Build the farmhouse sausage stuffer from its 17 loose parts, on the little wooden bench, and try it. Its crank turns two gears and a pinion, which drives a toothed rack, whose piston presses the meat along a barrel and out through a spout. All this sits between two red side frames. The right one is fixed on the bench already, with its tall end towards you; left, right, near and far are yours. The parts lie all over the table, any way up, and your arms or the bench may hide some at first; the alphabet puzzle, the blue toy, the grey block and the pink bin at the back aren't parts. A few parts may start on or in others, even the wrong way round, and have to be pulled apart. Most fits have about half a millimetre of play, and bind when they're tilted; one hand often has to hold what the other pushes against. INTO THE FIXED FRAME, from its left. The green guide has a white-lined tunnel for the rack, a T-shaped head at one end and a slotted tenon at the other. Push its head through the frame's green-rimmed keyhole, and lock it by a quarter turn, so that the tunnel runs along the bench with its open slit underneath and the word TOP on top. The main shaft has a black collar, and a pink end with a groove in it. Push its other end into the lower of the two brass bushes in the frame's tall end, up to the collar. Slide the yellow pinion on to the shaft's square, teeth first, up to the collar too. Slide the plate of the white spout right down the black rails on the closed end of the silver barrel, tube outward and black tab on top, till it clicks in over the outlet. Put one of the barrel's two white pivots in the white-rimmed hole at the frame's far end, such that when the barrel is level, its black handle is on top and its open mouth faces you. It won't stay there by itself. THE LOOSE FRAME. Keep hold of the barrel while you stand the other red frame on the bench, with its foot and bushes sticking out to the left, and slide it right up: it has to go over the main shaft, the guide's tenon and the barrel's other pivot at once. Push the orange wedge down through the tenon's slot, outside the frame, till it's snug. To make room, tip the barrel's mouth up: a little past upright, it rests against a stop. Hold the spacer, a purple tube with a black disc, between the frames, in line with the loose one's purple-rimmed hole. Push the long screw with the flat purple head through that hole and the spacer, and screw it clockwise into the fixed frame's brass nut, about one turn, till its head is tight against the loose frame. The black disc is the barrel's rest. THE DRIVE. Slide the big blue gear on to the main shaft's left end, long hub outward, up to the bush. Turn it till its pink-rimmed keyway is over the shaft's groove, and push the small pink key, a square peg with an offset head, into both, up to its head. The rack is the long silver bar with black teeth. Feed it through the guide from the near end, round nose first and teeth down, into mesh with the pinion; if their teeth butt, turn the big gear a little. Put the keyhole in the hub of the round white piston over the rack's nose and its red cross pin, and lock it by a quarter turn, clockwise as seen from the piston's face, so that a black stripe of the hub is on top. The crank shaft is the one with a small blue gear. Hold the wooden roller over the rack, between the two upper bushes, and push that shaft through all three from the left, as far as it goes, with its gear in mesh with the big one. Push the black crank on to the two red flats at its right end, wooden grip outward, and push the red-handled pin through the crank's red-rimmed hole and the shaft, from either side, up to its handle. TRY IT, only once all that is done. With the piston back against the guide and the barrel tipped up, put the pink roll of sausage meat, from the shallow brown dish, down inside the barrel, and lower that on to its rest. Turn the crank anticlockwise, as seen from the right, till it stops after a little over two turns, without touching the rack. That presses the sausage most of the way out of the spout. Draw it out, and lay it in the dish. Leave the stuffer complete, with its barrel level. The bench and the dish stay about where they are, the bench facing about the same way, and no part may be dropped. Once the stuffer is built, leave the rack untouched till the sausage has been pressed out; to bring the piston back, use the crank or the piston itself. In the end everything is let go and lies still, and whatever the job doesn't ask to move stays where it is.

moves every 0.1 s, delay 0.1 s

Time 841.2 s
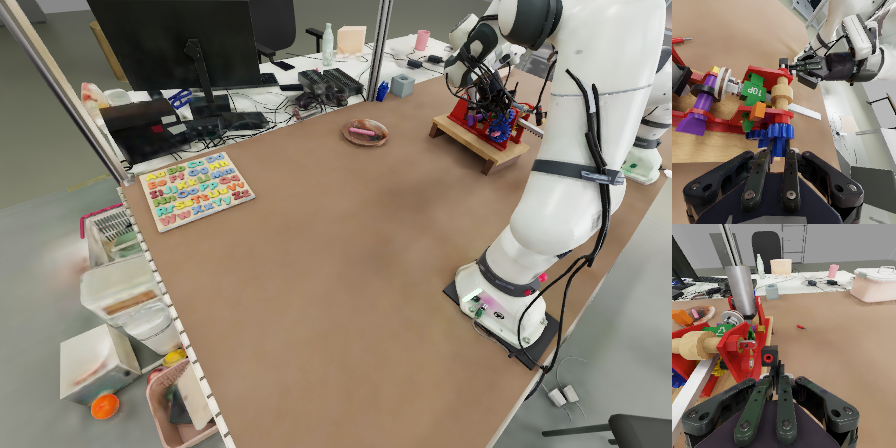C550 R711625500459563566585499553009e816501493 L663617477571569487544442432020e597517380

R492489508503502503491
R492489508503502503491
R493489508503502503491
R493490508503502502491
R493490508503502502491
R493490508503501502491
R493490508503501502491
R493490508503501502491
R493490508503501502491
R493490508503501502491
R494492506502501502491
R496495504
R498497502
